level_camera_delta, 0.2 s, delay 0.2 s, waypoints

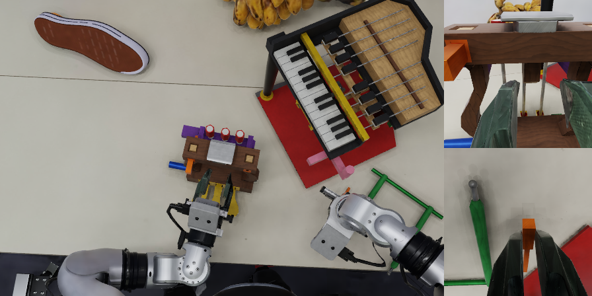R 230 893 155, 3 99 16, -83 -6 55, 9. L -5 803 208, 26 -1 97, 97 -1 -26, 33. Camera 933, 0 95 31, 100 0 0

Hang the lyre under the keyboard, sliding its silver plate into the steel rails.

R449466468493494508491 L501502517500495501501
